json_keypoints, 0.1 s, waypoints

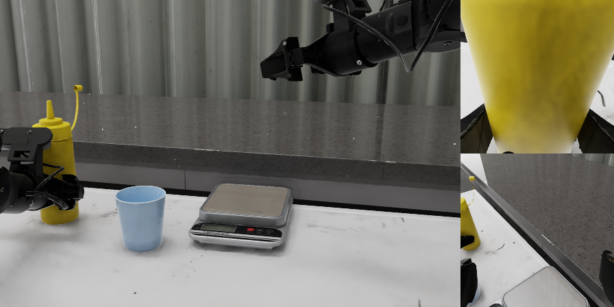R 446 -36 268, 53 80 -29, 83 -56 -1, 98. L 419 353 50, 91 14 -38, 16 -99 1, 62. Camera -270 -129 336, 93 24 -27, 25 -97 0
{"right": {"points": [381.8, -131.9, 302.1, 396.7, -3.3, 268.5, 494.8, -69.5, 267.1]}, "left": {"points": [309.1, 336.7, 96.0, 425.1, 313.0, 50.5, 412.2, 393.9, 49.3]}}

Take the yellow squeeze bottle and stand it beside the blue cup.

{"right": {"points": [382.5, -132.2, 302.0, 396.1, -2.9, 269.2, 495.5, -69.3, 266.4]}, "left": {"points": [306.4, 333.5, 89.9, 420.7, 310.1, 44.3, 413.0, 381.5, 44.8]}}
